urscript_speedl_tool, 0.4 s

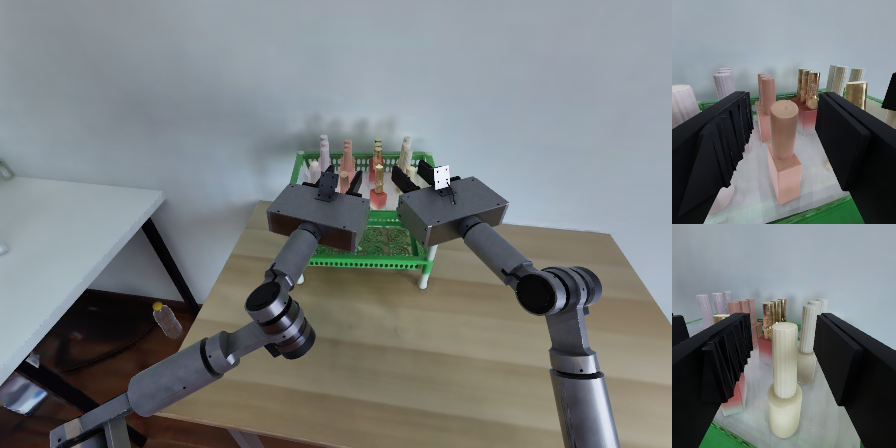R 136 328 502, -35 4 94, 94 -1 35, 45. L 13 337 500, 33 4 94, 94 1 -33, 45. Base. Head 0 42. Camera 613, 0 67 74, 100 1 0

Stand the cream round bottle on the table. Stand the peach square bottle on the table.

speedl(in_tool([0.002, 0.001, 0.007, 0.00, 0.01, 0.00]), a=5) # right
rq_move(204) # right
speedl(in_tool([-0.003, -0.001, 0.008, 0.00, 0.00, -0.01]), a=5) # left
rq_move(204) # left
set_base([0.000, 0.000, 0.000])
set_head([0.00, 0.00])
